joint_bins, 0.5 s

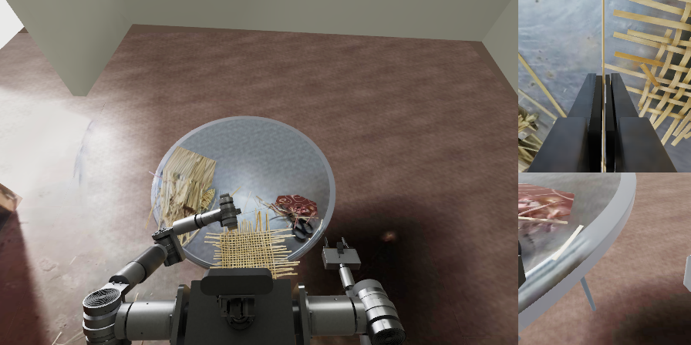R joints 61 -74 -76 -118 28 25 -6, 369 -427 65, 92 -1 -40, -3 -100 -2, 80. L joints -133 -100 159 -94 -26 114 -3, 472 80 121, 22 3 -97, -94 -27 -22, 1. Camera -93 -40 1353, 56 -2 -83, -2 -100 1

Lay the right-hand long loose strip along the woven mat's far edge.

128 128 128 128 128 128 128 255 194 137 148 78 216 138 174 0
